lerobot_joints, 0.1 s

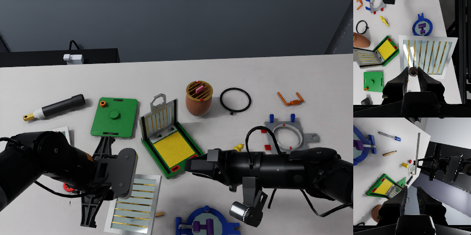R joints 26 83 -35 -85 -47 -52, 254 -38 188, 29 85 -45, -13 50 86, 24. L joints -34 84 -54 -23 52 90, 244 112 139, 13 -41 -90, -96 19 -22, 21. Camera -8 16 719, 59 -4 -81, -6 -100 0
{"right_j1.pos": 26.4, "right_j2.pos": 82.9, "right_j3.pos": -35.2, "right_j4.pos": -84.9, "right_j5.pos": -47.0, "right_j6.pos": -52.1, "right_grip.pos": 24, "left_j1.pos": -33.9, "left_j2.pos": 84.4, "left_j3.pos": -54.4, "left_j4.pos": -23.2, "left_j5.pos": 52.3, "left_j6.pos": 90.0, "left_grip.pos": 21}

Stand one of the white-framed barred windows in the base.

{"right_j1.pos": 26.4, "right_j2.pos": 82.9, "right_j3.pos": -35.2, "right_j4.pos": -84.9, "right_j5.pos": -47.0, "right_j6.pos": -52.1, "right_grip.pos": 24, "left_j1.pos": -35.4, "left_j2.pos": 86.7, "left_j3.pos": -58.5, "left_j4.pos": -25.2, "left_j5.pos": 52.0, "left_j6.pos": 98.4, "left_grip.pos": 0}
